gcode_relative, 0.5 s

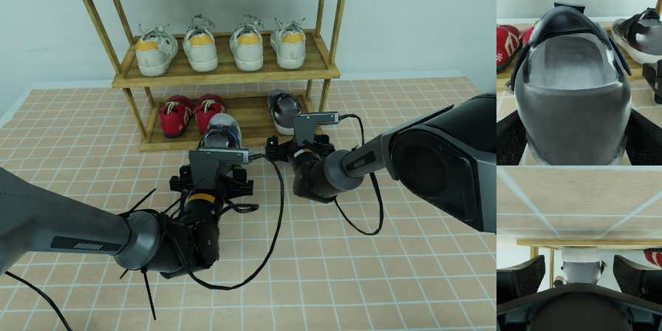R 512 -127 37, 92 3 -39, -3 100 -1, 83. L 389 38 84, 94 -9 -32, -10 -100 -1, 66. Camera 6 -25 496, 68 1 -73, -1 -100 -2

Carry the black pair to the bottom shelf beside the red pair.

T1 G91 G1 X-52.0 Y-61.7 Z51.8 A0.0 B-0.9 C0.8 S83.8
T2 G91 G1 X20.3 Y-12.5 Z2.7 A-0.2 B0.6 C0.1 S25.5
